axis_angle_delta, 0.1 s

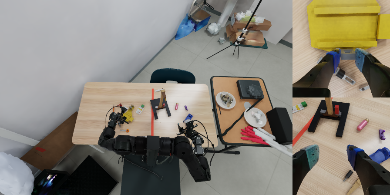R 231 -214 176, 77 42 -49, 46 -89 -3, 40. L 295 245 35, 28 -17 -94, -51 -86 0, 20. Camera -160 24 1328, 46 2 -89, 4 -100 0

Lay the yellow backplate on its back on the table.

right position: -0.8 4.1 0.3; rotation: 0.05 0.44 0.90 9.7; gripper: 4.0
left position: 0.5 -1.1 2.9; rotation: -0.01 -0.47 -0.88 8.5; gripper: 0.0
